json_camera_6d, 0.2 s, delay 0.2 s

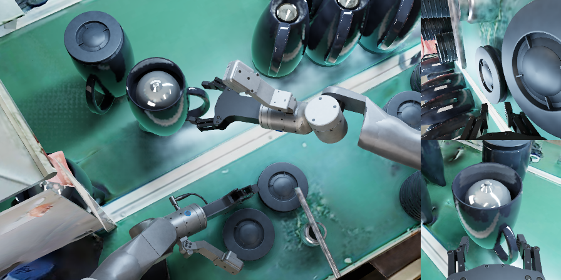R -19 -73 954, -85 -16 50, 33 -90 27, 71. L 88 114 1058, 79 -30 53, -37 46 81, 25. Camera 1087, 0 -29 -96
{"right": {"position": [-0.019, -0.073, 0.954], "rotation": [-0.411, -0.401, -0.819, 0.332, -0.902, 0.275], "gripper": 0.071}, "left": {"position": [0.088, 0.114, 1.058], "rotation": [0.487, 0.836, -0.252, -0.367, 0.458, 0.809], "gripper": 0.025}}

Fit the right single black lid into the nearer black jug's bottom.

{"right": {"position": [-0.019, -0.073, 0.954], "rotation": [-0.410, -0.401, -0.819, 0.331, -0.903, 0.276], "gripper": 0.072}, "left": {"position": [0.088, 0.116, 1.067], "rotation": [0.490, 0.835, -0.252, -0.367, 0.459, 0.809], "gripper": 0.026}}
